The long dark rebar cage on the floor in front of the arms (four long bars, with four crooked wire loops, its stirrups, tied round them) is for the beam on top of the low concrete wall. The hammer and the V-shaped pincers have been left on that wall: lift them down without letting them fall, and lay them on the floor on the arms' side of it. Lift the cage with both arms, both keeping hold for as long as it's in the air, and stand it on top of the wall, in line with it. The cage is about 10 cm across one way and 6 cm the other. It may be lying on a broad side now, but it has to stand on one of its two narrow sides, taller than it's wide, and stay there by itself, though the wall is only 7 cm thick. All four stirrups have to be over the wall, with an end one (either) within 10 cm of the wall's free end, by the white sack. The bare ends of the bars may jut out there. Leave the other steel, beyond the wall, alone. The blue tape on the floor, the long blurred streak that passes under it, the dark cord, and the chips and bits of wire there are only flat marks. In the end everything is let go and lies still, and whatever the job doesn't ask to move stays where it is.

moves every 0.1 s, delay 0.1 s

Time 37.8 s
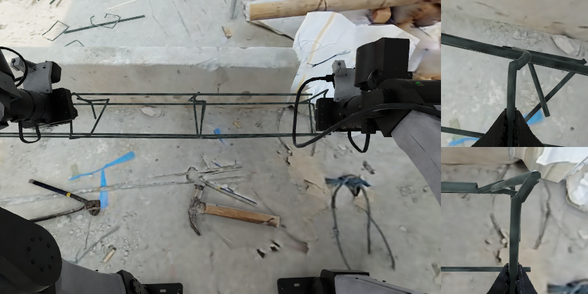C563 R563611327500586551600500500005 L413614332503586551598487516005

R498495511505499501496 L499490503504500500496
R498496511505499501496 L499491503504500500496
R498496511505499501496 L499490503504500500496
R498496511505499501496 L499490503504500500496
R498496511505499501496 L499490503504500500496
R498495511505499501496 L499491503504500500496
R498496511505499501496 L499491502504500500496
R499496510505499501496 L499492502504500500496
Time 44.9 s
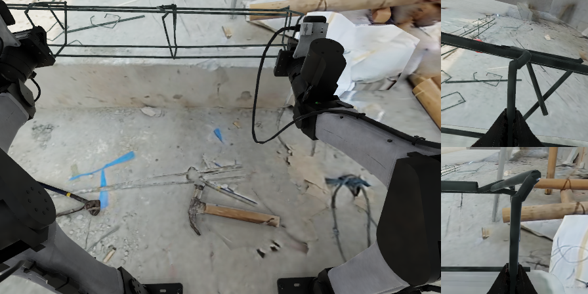C563 R546593374496509599600502504005 L396588372501509600598481501005

R504502505504502497496 L501520510504498498496
R504503505504502497496 L501522510504498498496
R504504505504502497496 L501525510503498498496
R504503505504502497496 L501524509503498498496
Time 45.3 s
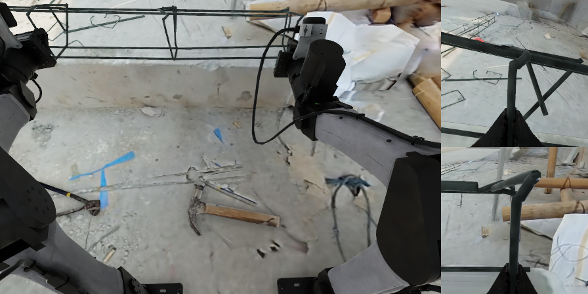C563 R546594374496510599600502504005 L396589372501510599598481501005

R504502505504501497496 L501522509503498498496
R504500505505501498496 L501519509504498498496
R504499505505502498496 L501517509504498498496
R504499505505501498496 L501517509504498498496
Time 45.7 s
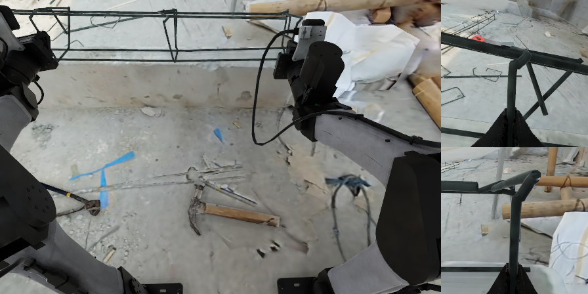C563 R546595374496510599600502504005 L396591372502511599598480501005

R504498506505502498496 L501516509504498498496
R504499506504501498496 L501517509504498498496
R504498506504501498496 L501516509504498498496
R504499506504501498496 L501516509504498498496
R504498506505501498496 L501517509504498498496
R504498506505501498496 L501516509504498498496
R504498506505501498496 L501516509504498498496
R504499506504501498496 L501516509504498498496
R504499506504501498496 L501516509504498498496
R504498505504501498496 L501516509504498498496
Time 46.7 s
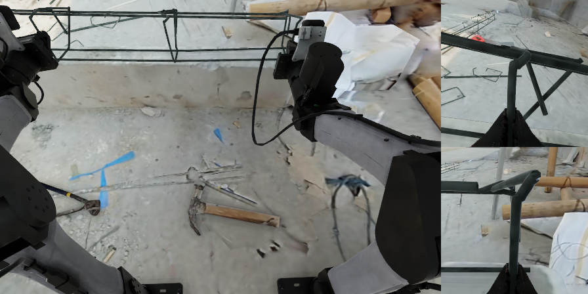C563 R546596374496510599600502504005 L396591372502511599598480501005

R504497504504502498496 L500514507504498499496
R504497504503502499496 L500508506504497500496
R504499503502502499496 L499508505503497500496
R504500503 L499509505502497500496
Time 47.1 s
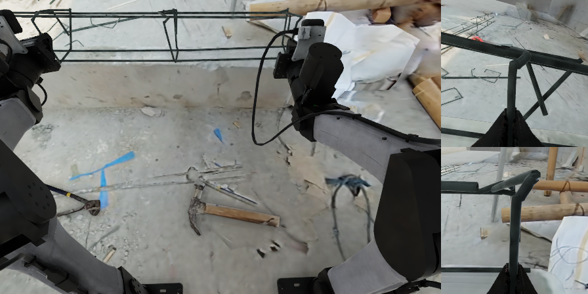C563 R546595374496508600600500504005 L396592373502509600598479500005

R504501503 L500509505
R504501503 L500509505
R504501503 L500509505
R504501503 L500509505
R504501503 L500509505
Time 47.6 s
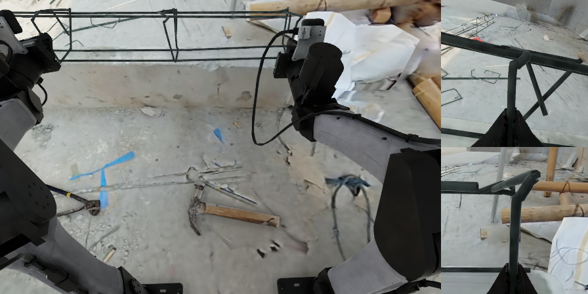C563 R546595375496507600600500504005 L396592373502508600598478500005

R504501502 L500509505
R503500501 L499508504
R503499501 L499508503
R502499500 L498508502
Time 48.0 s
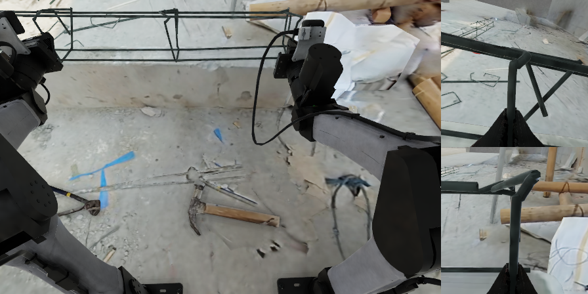C563 R546595375496507600600500504005 L396592374502506600598479500005

R502499500 L498508501
R502499500 L498508501
R502499500 L498508501
R502499500 L498508501
R502499500 L498508501
R502499500 L498508501
R502498500 L498508501
R501499500 L498508501
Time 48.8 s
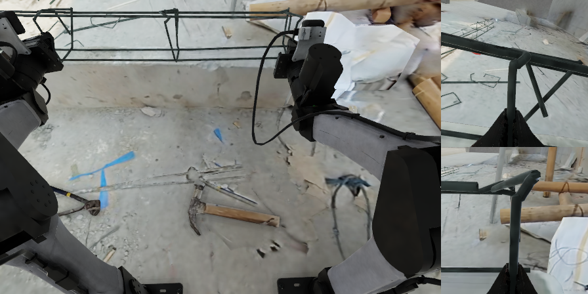C563 R546595375497507600600500503005 L397592374501505600598479500005

L498508501
L498508500
L498508500
L498507500
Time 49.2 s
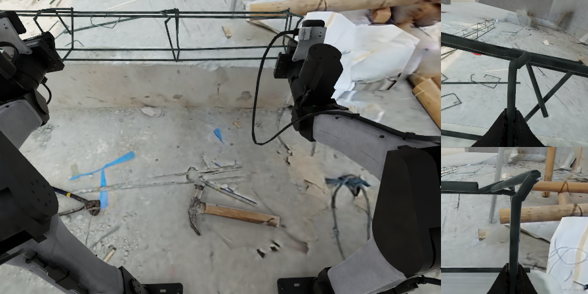C563 R547595375497507600600500503005 L397592374501505600598479500005

R500500500 L498516500495500498496
R500503500499500499496 L498525500492500496496
R500505500498500499496 L499534500490500494496
R500507500497499500496 L499542500488500493496
R500506500 L499542500488500493496
R500506500 L499542499488500493496
R500506500 L499541499488501493496
R499505500 L499541499488500493496
R499505500 L499541499488500493496
R500505500 L499541499488500493496
R500505500 L499541499488501493496
R499505500 L499541499488501493496
R500505500 L499541499488500493496
R500505500 L499541499488500493496
R499505500 L499541499488501493496
R500505500 L499541499488500493496
R500505500 L499541499488500493496
R499505500 L499541499488501493496
R499505500498499499514 L499541499488501493514
R499505500498499499506 L499541499488500493506
R499505500 L499541499488501493500
R497508500496497499500 L499540498487501493500
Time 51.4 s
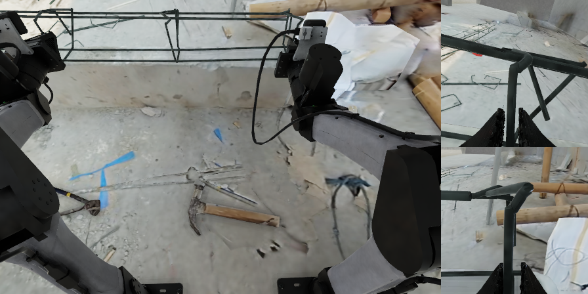C563 R547595375499506600600501501012 L397593375500504600598479501012

R496509500496497499500 L499540497487501493500
R496509500496497499500 L499540496487502493500
R496509500496497499500 L499540496487502493500
R497509498496497499521 L499539495487502494521
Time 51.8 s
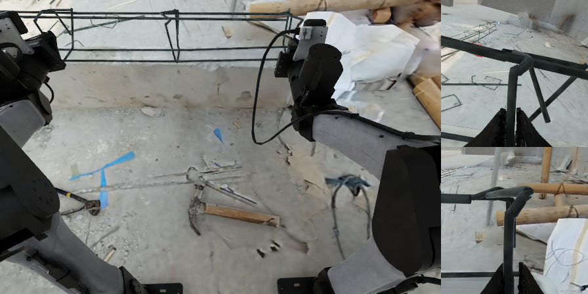C563 R547595375499506600600501501011 L397593375499504600598478501010

R496509497496497499521 L500537494487502494521
R496508488496497500527 L500533485488502494527
R496507480496497500517 L500530477489502495517
R496505466497497500518 L500521464491502496518
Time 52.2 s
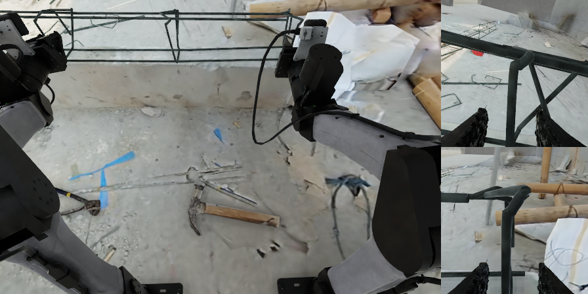C563 R548596375499506600600500501042 L397595375499505600597478502042

R495497457499497500510 L501502454494503498510
R494491462500497500505 L498492456495502498505
R494487463501497501500 L498484455497503500500
R492491463500497500500 L502486456498505500500
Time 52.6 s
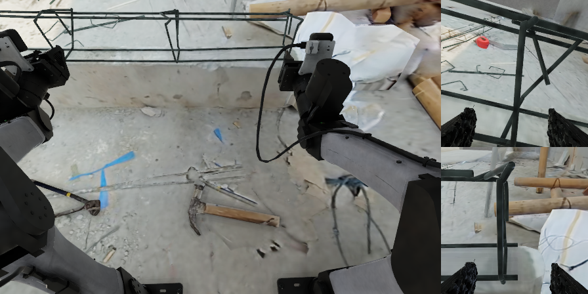C563 R550595364500507600600500500056 L397596365497505600597477504055

R491497462499497500500 L505493456496506499500
R491500473498497500500 L504499468495505498500
R492502477497497500500 L505501472494505498500
R492506479496497500500 L507503475494506498500
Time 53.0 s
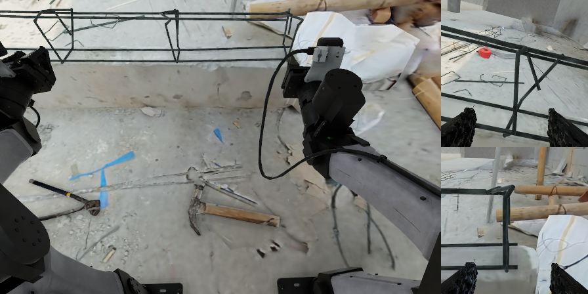C563 R549590356500503600600500500056 L396589356496501600598480504055

R492509477495496500500 L506504473493505497500
R492509479495496500500 L504503474494505497500
R492511482494496499500 L504504476494504497500
R491514485494496499500 L504507480493505497500
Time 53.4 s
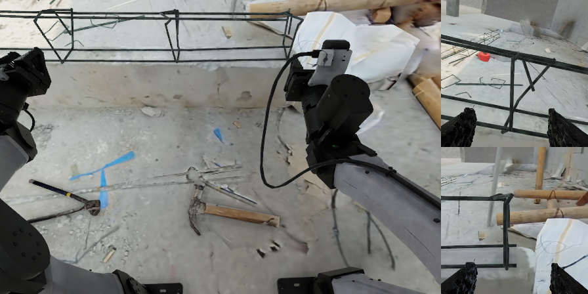C563 R550587351500501600600501500056 L396586352497499600598481503055

R491515487493496499500 L504509482492505496500
R491515487493497499500 L504508482492505496500
R492513487493497499500 L504508481492504496500
R492512486494497499500 L505508481492504496500
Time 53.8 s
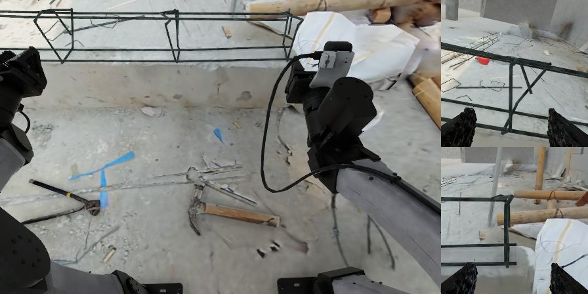C563 R550586349500501600600501500056 L396584350497498600598482502055

R492514488493496499500 L504512484491504496500
R492516490493496499500 L504515486491504495500
R491518492493496499500 L503518488490504495500
R491518492493496499500 L503518488490504495500
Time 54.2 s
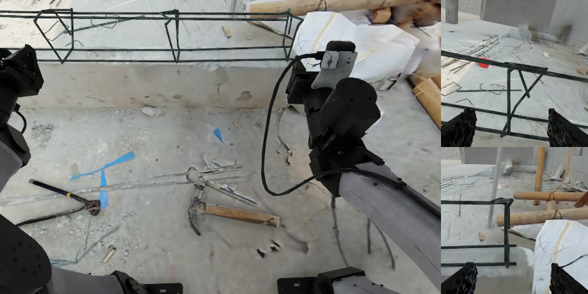C563 R550585348501500600600501499056 L397582348498496600599483502055

R491518492493496499500 L503518488490504495500
R491517492493496499500 L503518488490504495500
R491517493493496499500 L503518488490504495500
R491517493493496499500 L503519490490503494500
R491516493494496499500 L504521494490503494500
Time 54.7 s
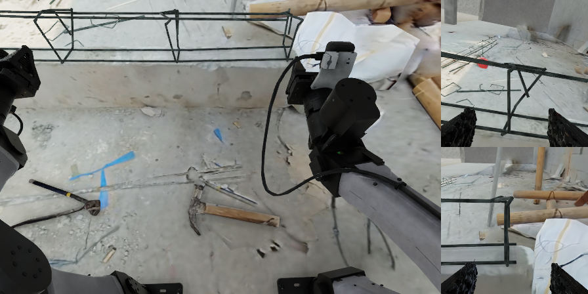C563 R550585348501501600600501499056 L397580346499496600599484501055

R491516492494496499500 L503524498490502494500
R491515493494496499500 L502526500490502493500
R491515493494496499500 L501525500491501493500
R491515493494496499500 L500524500491501494500
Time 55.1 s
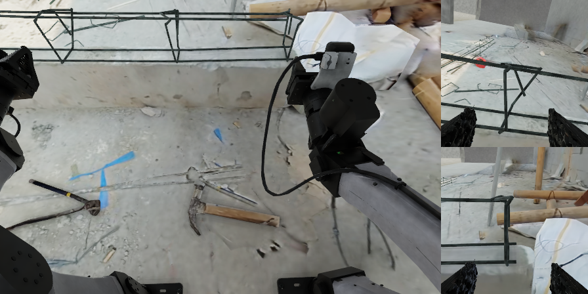C563 R550585348501501600600501499056 L397580345500496600599484499055

R491515493494496499500 L500524500491501494500
R491515493494496499500 L500523500491500494500
R492514493495496499500 L499523500491500494500
R494510495496497500500 L499523500491500494500
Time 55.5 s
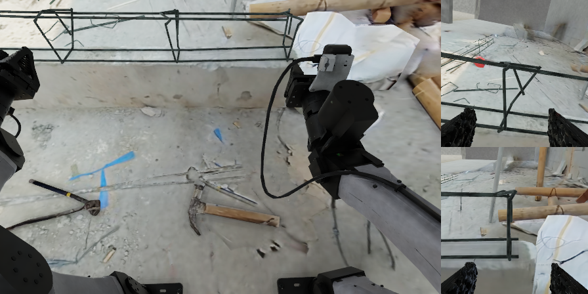C563 R549587347500503600600501500056 L398580345501496600599484499055

R496506498498498500500 L499523500491500494500
R497502499 L499523500491500494500
R497501499 L499523500491500494500
R497501499 L499522500492500494500
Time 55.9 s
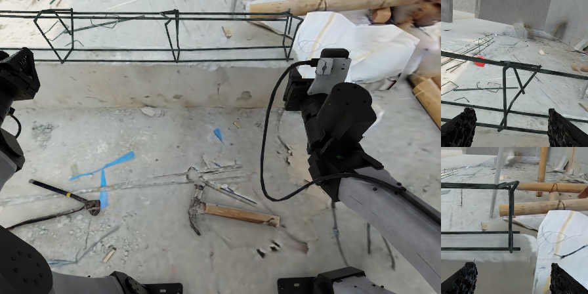C563 R548589346499506600600500501056 L398581345501497600599484499055

R497501499 L499519500493500494500
R497501499 L500515500494500495500
R497501499 L500512500495500496500
R498501499 L500511500496500496500
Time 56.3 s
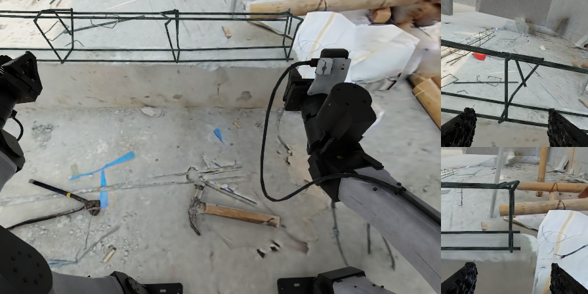C563 R548589346499506600600500501056 L398583345501501600598482499055

R498501500 L500510500496500497500
L500510500496500497500
L500509500496500497500
L500509500496500497500
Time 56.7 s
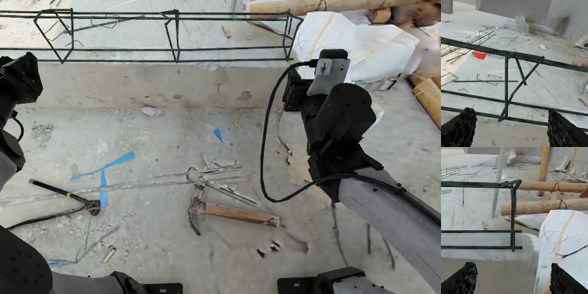C563 R548589346498506600600500502056 L398584345501501600598481500055

L500509500497500497500
L500508500497500497500
L500508500497500497500
L500507500497500497500
L500507500497500497500
L500507500497500497500
L500507501497500497500
L500507500497500497500
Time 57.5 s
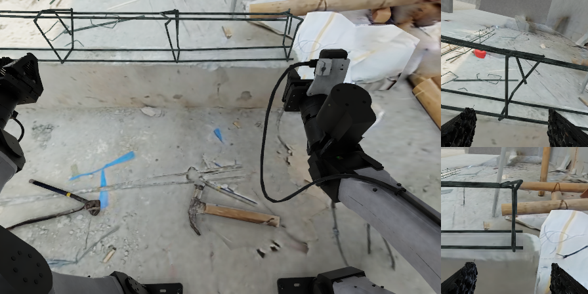C563 R548589346498506600600500502056 L398584345501502600598481500055

L500507500497500497500
L500506501497500498500
L500506501498500498500
L500505500498500498500
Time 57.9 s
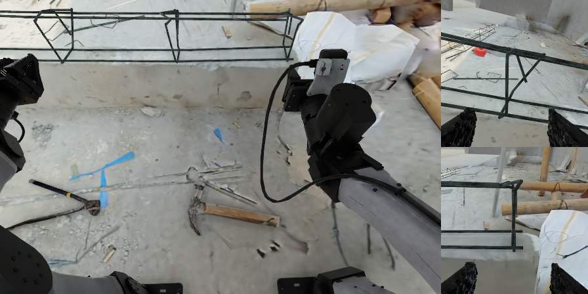C563 R548589346498506600600500502056 L398585345501502600598480500055

L500505500
L500505501
L500504500
L500505500
L500505500
L500505501
L500505500
L500505500
L500505500
L500505500
L500505500
L500504501
L500504500
L500503500
hold
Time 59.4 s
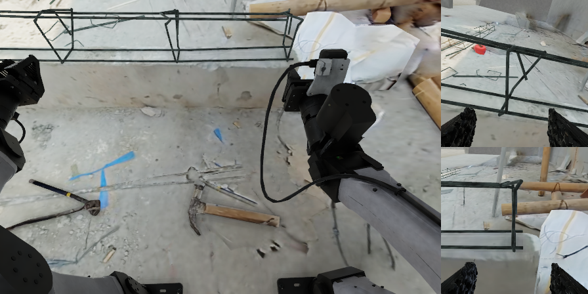C563 R548589346498506600600500502056 L398586345501504600598480500055

done
